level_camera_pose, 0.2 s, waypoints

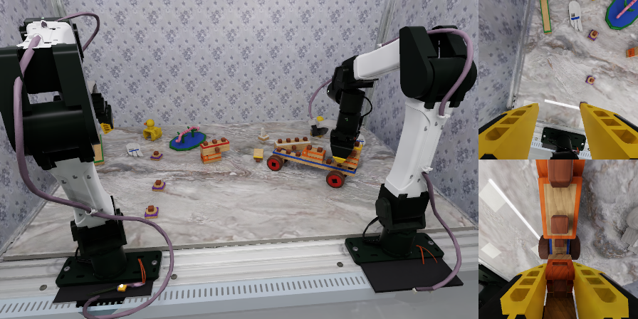R 295 418 748, -2 100 -1, 49 2 87, 31. L -358 294 647, -11 93 35, 95 -1 30, 58. Camera 510, 0 50 87, 100 0 0
R574605437498600499549502587031 L410573412489593535595499530058

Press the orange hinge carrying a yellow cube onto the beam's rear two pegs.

R574606437499600496549504587000 L410574412
